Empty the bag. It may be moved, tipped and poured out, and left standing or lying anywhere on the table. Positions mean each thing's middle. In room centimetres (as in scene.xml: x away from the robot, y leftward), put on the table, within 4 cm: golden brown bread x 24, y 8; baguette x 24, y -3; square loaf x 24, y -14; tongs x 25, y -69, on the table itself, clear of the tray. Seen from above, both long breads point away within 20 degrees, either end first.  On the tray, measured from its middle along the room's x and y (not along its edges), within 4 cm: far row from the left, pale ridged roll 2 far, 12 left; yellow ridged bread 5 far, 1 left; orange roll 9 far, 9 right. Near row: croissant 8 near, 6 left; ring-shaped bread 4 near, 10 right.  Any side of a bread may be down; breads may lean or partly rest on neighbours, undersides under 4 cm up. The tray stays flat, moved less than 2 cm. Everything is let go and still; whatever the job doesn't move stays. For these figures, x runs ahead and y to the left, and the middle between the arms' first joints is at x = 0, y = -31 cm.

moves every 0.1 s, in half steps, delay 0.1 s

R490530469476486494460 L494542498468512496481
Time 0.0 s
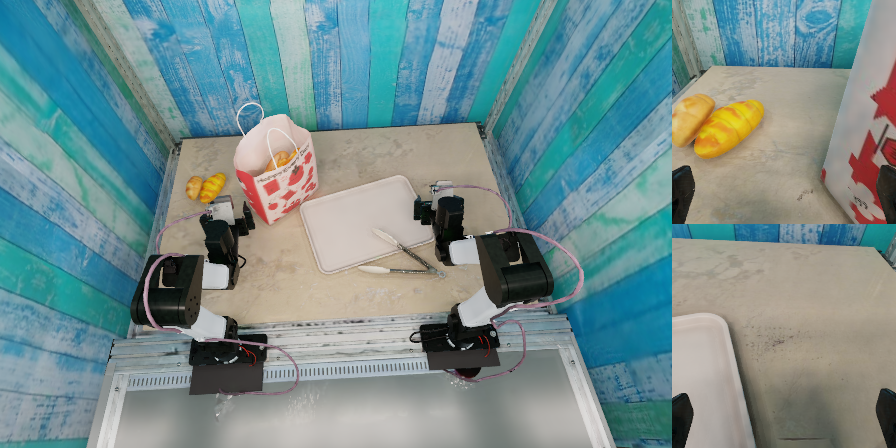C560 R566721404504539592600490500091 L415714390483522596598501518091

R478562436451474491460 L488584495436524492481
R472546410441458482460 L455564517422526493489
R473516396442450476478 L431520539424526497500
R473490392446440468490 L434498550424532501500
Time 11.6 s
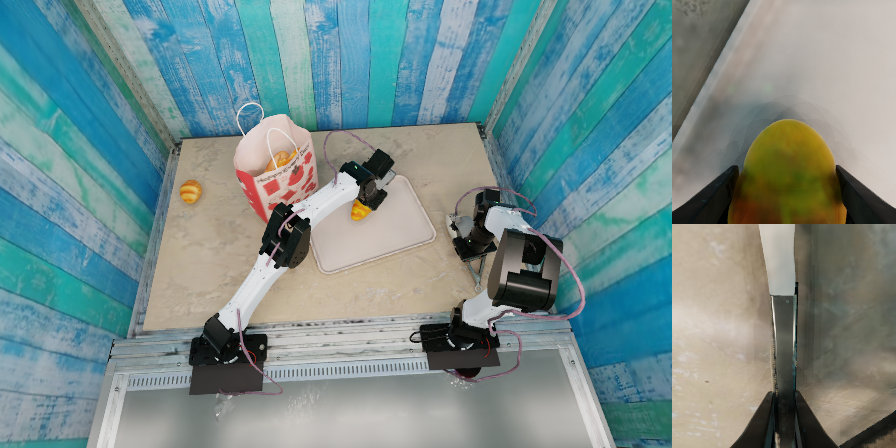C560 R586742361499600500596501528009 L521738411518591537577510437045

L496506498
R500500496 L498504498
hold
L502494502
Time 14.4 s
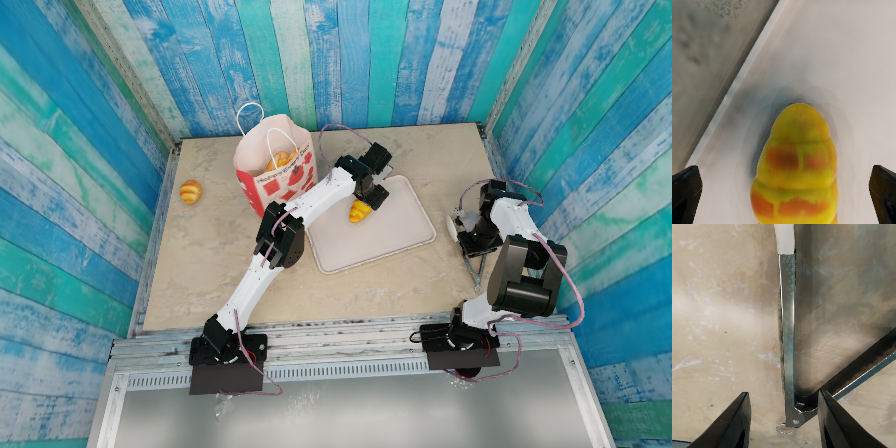C560 R587729360499600495596502527033 L517726409517590540578512438083

R544410499502498500500 L410462386504472494500
R538432499502494500500 L410478386509470491500
R520462493498492502500 L407484397511466489500
R507484490496492502500 L400482403513466487500
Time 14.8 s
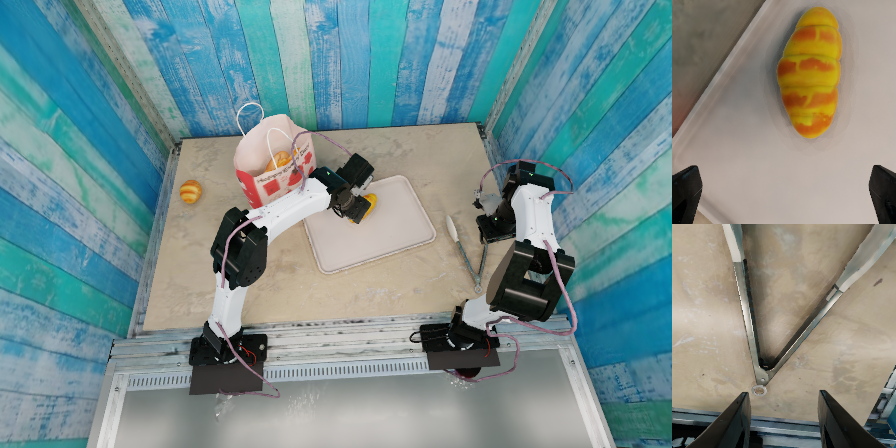C560 R595715363500600501597499524033 L500716389512590542583514447083

R497496492496492502500 L394482411513466487500
R496498496496494502500 L386488412513468487500
L381496418511468487500
L375502423509468489500
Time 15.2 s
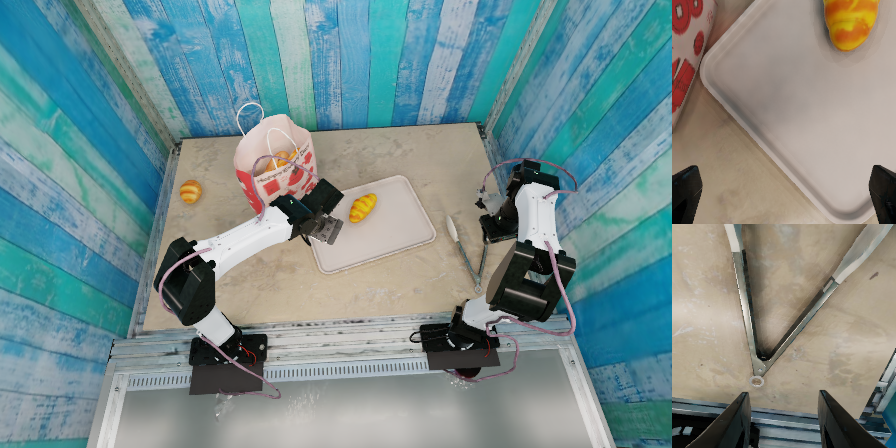C560 R595714362500600499597500526033 L480711371509587548590513459083

L372508435507470486500
L363512447505470486500
L360516460505472484500
L368518469503478482500
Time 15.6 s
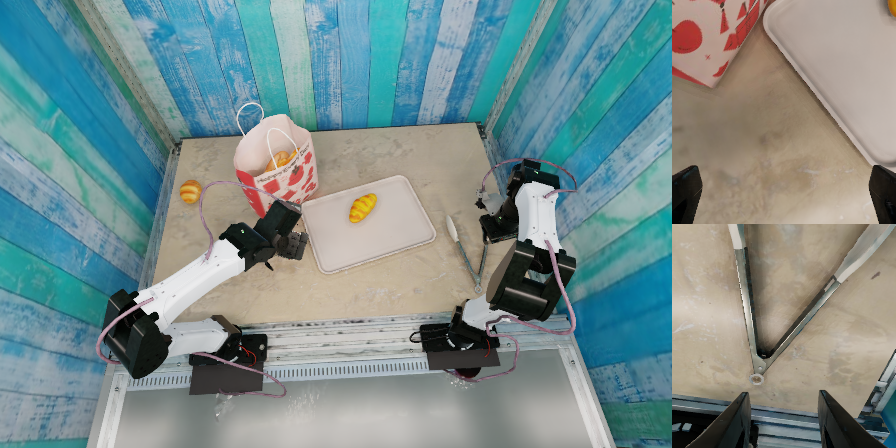C560 R595714362500600498596501527033 L458707360508583556596507475083

L366522491505482486500
L365524511509488491500
L361530535508492497500
L364526559512494499500
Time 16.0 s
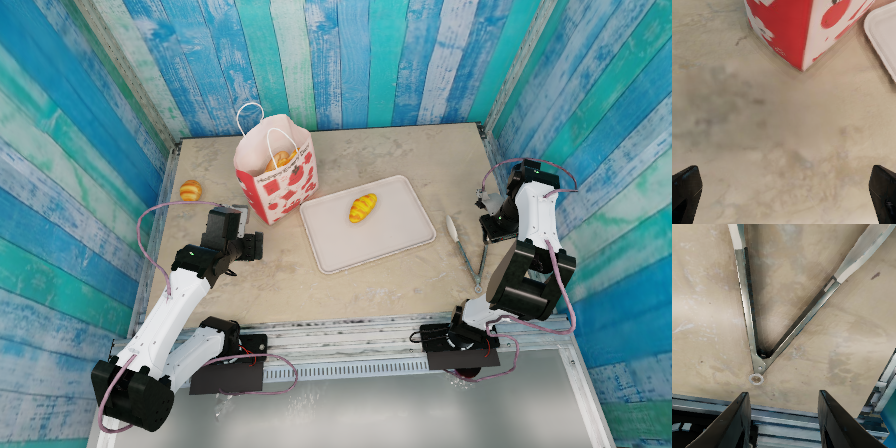C560 R595714362500600498596501527033 L430707359500579562600502497083

L372526581514500501500
L377530598512502501500
L388534613510502499500
L391520627516500499500
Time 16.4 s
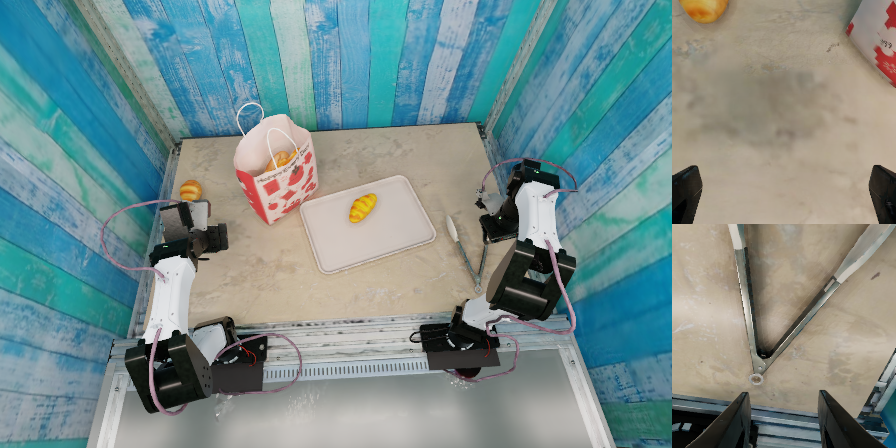C560 R595714362500600498596501527033 L404713366491580559599503511083

L398502645522500500500
L399500652522496500500
L410510648518496497500
L418516639516494495500
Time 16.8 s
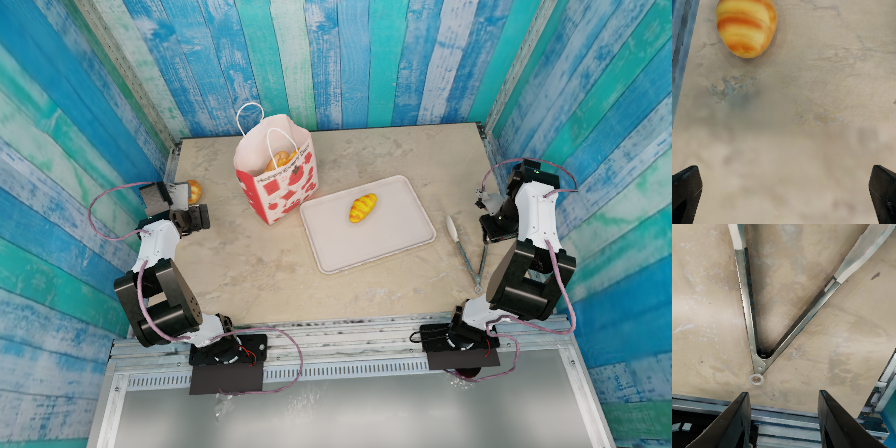C560 R595714362500600498596501527033 L387717385489579560599502516083

L436518614514496495500
L450516591513496493500
L472514556511498493500
L486514535509498493500
